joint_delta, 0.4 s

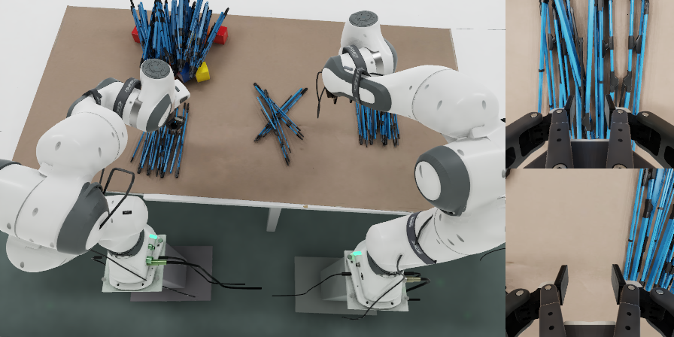R joints 7 -3 10 -128 -6 123 17, 482 -263 110, 0 -8 -100, 9 -99 8, 49. L joints 5 -24 -29 -158 -2 135 -14, 358 333 55, 2 18 -98, -3 -98 -18, 38. Camera -188 -4 1097, 38 2 -93, 7 -100 0

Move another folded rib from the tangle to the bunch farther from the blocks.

R601516632495355464715501 L482372641555433315643499
